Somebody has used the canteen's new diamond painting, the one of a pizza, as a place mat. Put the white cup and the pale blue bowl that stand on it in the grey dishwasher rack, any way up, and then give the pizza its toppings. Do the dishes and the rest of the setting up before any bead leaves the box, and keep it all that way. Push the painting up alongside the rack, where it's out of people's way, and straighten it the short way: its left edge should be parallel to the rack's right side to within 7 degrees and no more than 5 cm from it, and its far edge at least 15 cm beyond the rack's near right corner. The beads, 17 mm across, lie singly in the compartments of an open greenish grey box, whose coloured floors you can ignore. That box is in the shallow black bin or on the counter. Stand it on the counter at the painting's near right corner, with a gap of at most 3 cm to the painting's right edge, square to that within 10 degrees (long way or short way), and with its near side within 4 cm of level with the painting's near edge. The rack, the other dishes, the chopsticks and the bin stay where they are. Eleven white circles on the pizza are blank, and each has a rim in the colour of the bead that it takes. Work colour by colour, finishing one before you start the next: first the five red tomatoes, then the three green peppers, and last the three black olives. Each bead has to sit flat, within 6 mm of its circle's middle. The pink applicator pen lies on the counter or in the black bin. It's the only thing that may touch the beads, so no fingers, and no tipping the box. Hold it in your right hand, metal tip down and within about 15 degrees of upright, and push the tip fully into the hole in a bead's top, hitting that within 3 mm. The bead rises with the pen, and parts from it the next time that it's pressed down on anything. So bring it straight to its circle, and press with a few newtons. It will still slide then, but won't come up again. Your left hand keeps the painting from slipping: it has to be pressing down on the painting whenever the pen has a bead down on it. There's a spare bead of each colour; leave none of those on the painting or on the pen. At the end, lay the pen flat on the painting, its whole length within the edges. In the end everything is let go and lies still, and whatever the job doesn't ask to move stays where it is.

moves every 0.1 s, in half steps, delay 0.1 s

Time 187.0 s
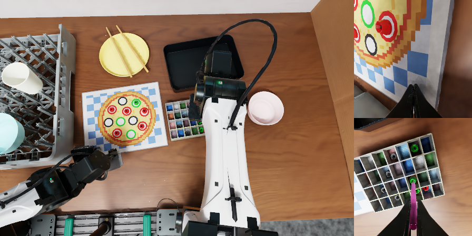C574 R526644291502599515599500487006 L440670269500583556514556418000

R499520498493500501495 L497512490494502502500
R499516498494500499495 L495512491494502502500
R499516498494500499495 L495512491494502502500
R499516498493500501495 L495512491494502502500
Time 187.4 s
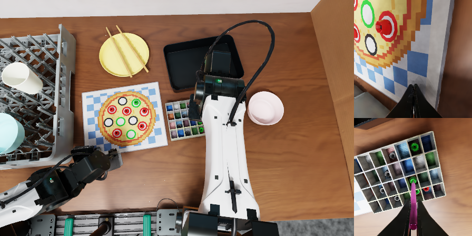C574 R526645291501599514599500487006 L440670269500583556514556418000

R499514498493500501495 L497512490494502502500
R499512498 L497512490494502502500
R499508498 L495512491494502502500
R499508498 L495512491494502502500
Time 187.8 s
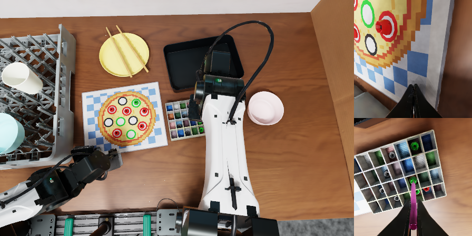C574 R526646291501599513599500487006 L440670269500583556514556418000

R498486501504500499495 L495512491494502502500
R497462503513500497495 L495512491494502502500
R497454497516500497495 L495512491494502502500
R496446493516500497495 L497512490494502502500
R495446488516500497495 L497512490494502502500
R496450485514500498495 L495512491494502502500
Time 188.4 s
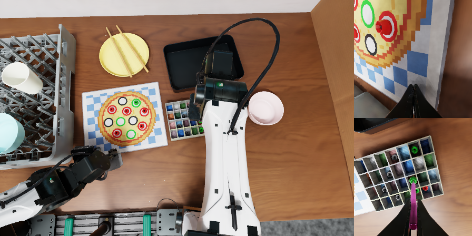C574 R526641291502598519599500487006 L440670269500583556514556418000

R497442487519500497495 L495512491494502502500
R494436487522498498495 L495512491494502502500
R473446499504490499495 L497512490494502502500
R454460510484484500495 L497512490494502502500
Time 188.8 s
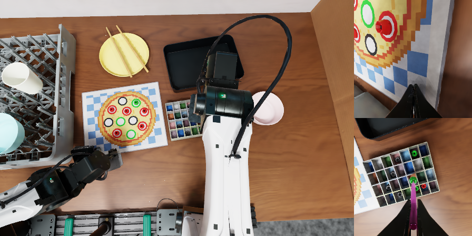C574 R525634289503597526599500488006 L440670269500583556514556418000

R431470526484476500495 L495512491494502502500
R419478534494472499495 L495512491494502502500
R429480520500478500495 L495512491494502502500
R425480516506478501495 L497512490494502502500
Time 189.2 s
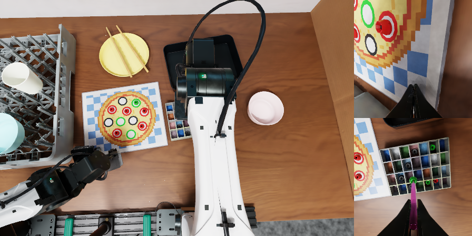C574 R515632290499599516600500502006 L440670269500583556514556418000

R421484514506478501495 L497512490494502502500
R417486512506476501495 L495512491494502502500
R415488513506478501495 L495512491494502502500
R412486516507478502495 L495512491494502502500
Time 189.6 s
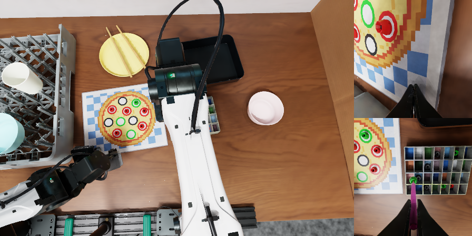C574 R502633290497599514599500517006 L440670269500583556514556418000

R414484519508478501495 L495512491494502502500
R412484519508478501495 L495512491494502502500
R410486517507478502495 L497512490494502502500
R413486518508478504495 L497512490494502502500
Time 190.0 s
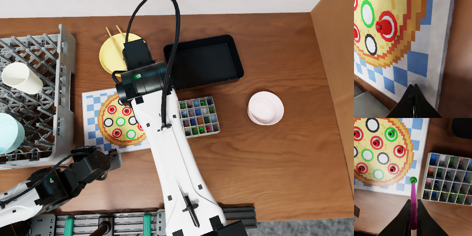C574 R489634290495599513595501532006 L440670269500583556514556418000

R412486516508478504495 L495512491494502502500
R408486514508476504495 L495512491494502502500
R408486514508476504495 L495512491494502502500
R407486513507476502495 L497512490494502502500
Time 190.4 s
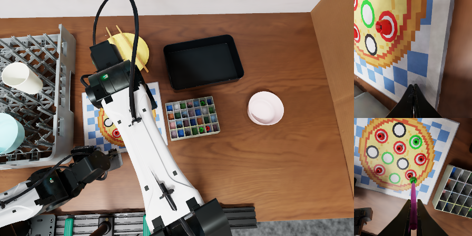C574 R474635291493599513588501547006 L440670269500583556514556418000

R405486514507474502495 L497512490494502502500
R409486513505474503495 L495512491494502502500
R438486510505482503495 L495512491494502502500
R461502509505488503495 L495512491494502502500
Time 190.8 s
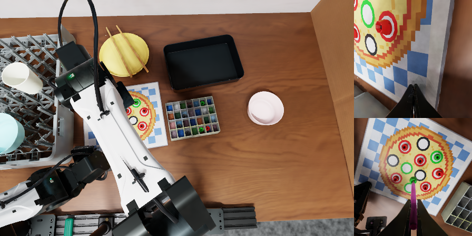C574 R462636292491599512583501556006 L440670269500583556514556418000

R471512509505494503495 L497512490494502502500
R472522507504494502495 L497512490494502502500
R480530498499494498495 L495512491494502502500
R489534493497496497495 L495512491494502502500
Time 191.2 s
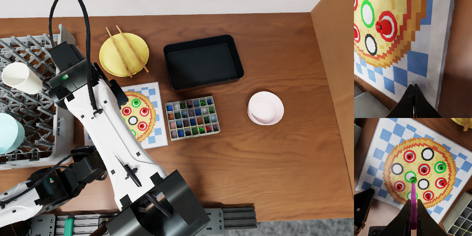C574 R458637294488598515581501558006 L440670269500583556514556418000

R492530494 L495512491494502502500
R494524492 L495512491494502502500
R492522494 L497512490494502502500
R492524494 L497512490494502502500
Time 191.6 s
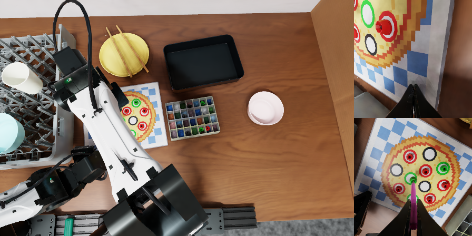C574 R458641294488598515581501558006 L440670269500583556514556418000

R491524492 L495512491494502502500
R492520491 L495512491494502502500
R492514491 L495512491494502502500
R492508494 L495512491494502502500
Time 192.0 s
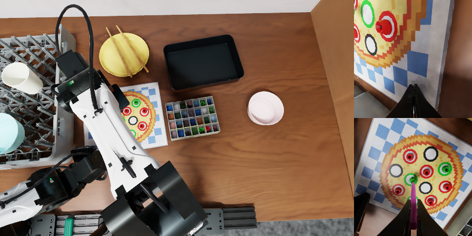C574 R458644294489598515581501559006 L440670269500583556514556418000

R492506494 L497512490494502502500
R492506494 L497512490494502502500
R492506494 L495512491494502502500
R493506495 L495512491494502502500
R497504497 L495512491494502502500
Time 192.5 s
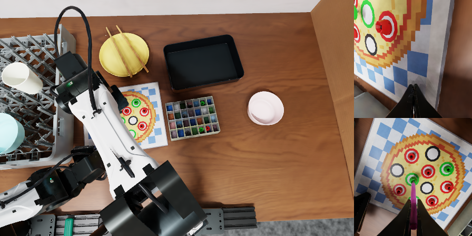C574 R457644293489598514580501559006 L440670269500583556514556418000

L497512490494502502500
L497512490494502502500
L495512491494502502500
R500508500499500498495 L495512491494502502500
R500514500497500497495 L495512491494502502500
R500518500495500497495 L495512491494502502500
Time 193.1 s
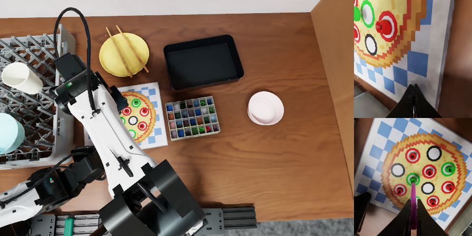C574 R457645293489599513580501560006 L440670269500583556514556418000

R500514500 L497512490494502502500
R500512500497500497495 L497512490494502502500
R500512500497500497495 L495512491494502502500
R500514500 L495512491494502502500
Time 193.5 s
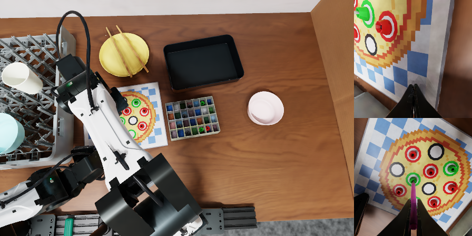C574 R457648293491599512580501560006 L440670269500583556514556418000

R500514500 L495512491494502502500
R502512499 L497512490494502502500
R502514499 L497512490494502502500
R502514499 L495512491494502502500
R502514499 L495512491494502502500
R502514499 L495512491494502502500
R502512499 L495512491494502502500
R502512499 L495512491494502502500
R501478502505500503495 L497512490494502502500
R500442503513500510495 L497512490494502502500
R500418503520500515495 L497512490494502502500
R500394503525500518495 L495512491494502502500
R523392515515508511495 L495512491494502502500
R550406526500516500495 L495512491494502502500
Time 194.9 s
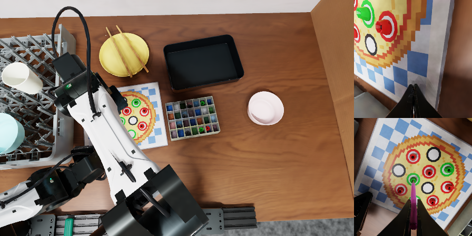C574 R457642292488598516580500560006 L440670269500583556514556418000

R548424536496516498495 L495512491494502502500
R558444548504522502495 L495512491494502502500
R569464536505524503495 L497512490494502502500
R581468529504526502495 L497512490494502502500
